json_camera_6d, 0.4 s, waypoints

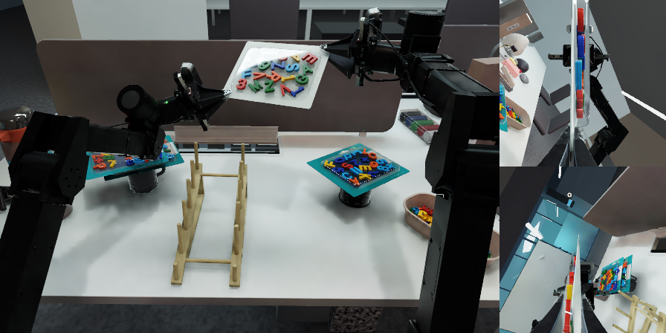R 163 -245 722, -89 -26 38, 22 50 84, 13. L -50 -155 729, 96 -26 -11, -23 -49 -84, 2. Camera 581, 0 -84 -55
{"right": {"position": [0.163, -0.245, 0.722], "rotation": [0.410, -0.826, 0.386, 0.217, 0.500, 0.839], "gripper": 0.013}, "left": {"position": [-0.050, -0.155, 0.729], "rotation": [-0.163, -0.830, 0.533, -0.234, -0.492, -0.838], "gripper": 0.002}}

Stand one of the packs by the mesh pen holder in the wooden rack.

{"right": {"position": [0.164, -0.247, 0.724], "rotation": [0.423, -0.826, 0.373, 0.224, 0.494, 0.840], "gripper": 0.000}, "left": {"position": [-0.051, -0.155, 0.729], "rotation": [-0.166, -0.831, 0.531, -0.235, -0.490, -0.839], "gripper": 0.000}}
